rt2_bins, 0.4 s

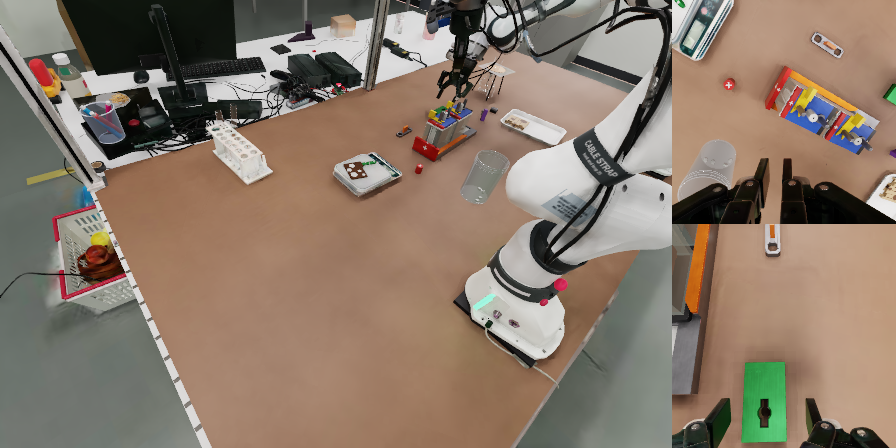R 643 -108 63, 0 45 -89, 100 4 1, 66. L 466 220 313, -6 -23 -97, 58 -80 16, 16. Camera 4 1103 672, 47 -47 -75, -64 -76 8

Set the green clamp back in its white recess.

0 128 128 128 128 128 128 65 128 128 128 128 128 128 209
